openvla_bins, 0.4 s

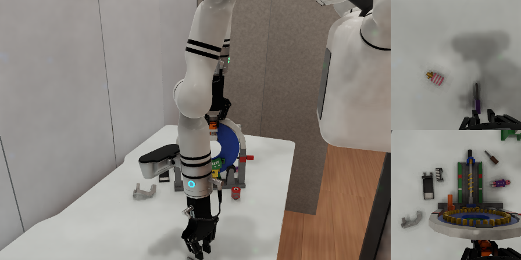R 49 -20 842, -3 92 38, 100 0 8, 22. L 15 250 630, 7 95 31, 65 -28 71, 20. Camera 515, 0 -93 -37

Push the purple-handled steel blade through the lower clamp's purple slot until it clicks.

128 128 128 128 128 128 0 130 151 135 128 128 128 77
